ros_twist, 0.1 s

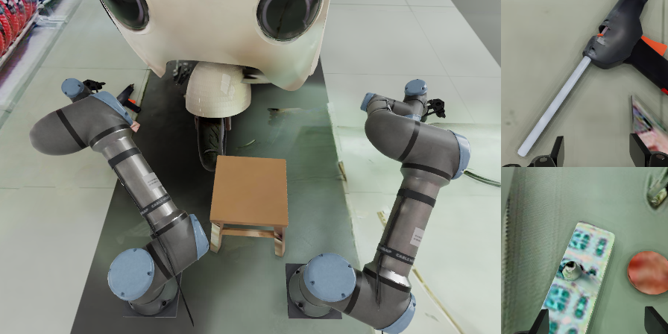R 691 -830 102, 0 -49 -87, -100 -2 2, 87. L 800 656 71, 41 6 -91, 19 -98 2, 63. Camera -155 -35 1100, 54 -1 -84, 1 -100 2

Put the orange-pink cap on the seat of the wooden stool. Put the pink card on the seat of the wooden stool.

right_twist: {linear: {x: -0.119, y: -0.088, z: -0.004}, angular: {x: 0.64, y: 0.19, z: 0.84}}
right_gripper: {position: 0.087}
left_twist: {linear: {x: 0.001, y: -0.127, z: -0.007}, angular: {x: -0.27, y: 0.49, z: 0.91}}
left_gripper: {position: 0.064}
